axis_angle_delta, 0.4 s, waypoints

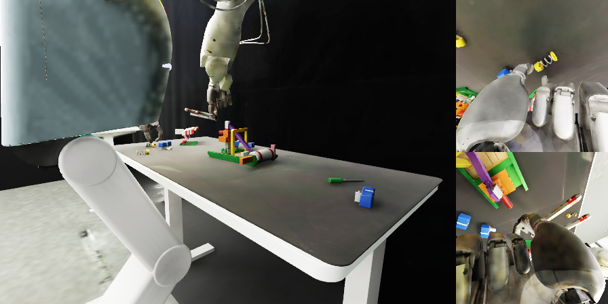R 444 96 152, -13 -6 -99, -87 -46 14, 12, tips -33 -86 198, -30 -102 197, -18 -75 101, 2 -78 93, 20 -85 82. L 318 426 33, 0 -1 -100, 84 54 0, 31, tips -47 81 196, -47 121 197, -21 77 100, 0 79 94, 18 86 83. Camera -139 -683 200, 63 75 -19, 77 -64 0

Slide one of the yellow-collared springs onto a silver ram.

right position: 0.0 0.0 0.0; rotation: -0.16 0.98 -0.10 0.1; gripper: 0.0; thumb: 0.0 0.0 0.0; index: 0.0 0.0 0.0; ring: 0.0 0.0 0.0
left position: 0.1 0.0 -2.2; rotation: -0.31 -0.91 0.30 0.1; gripper: 3.0
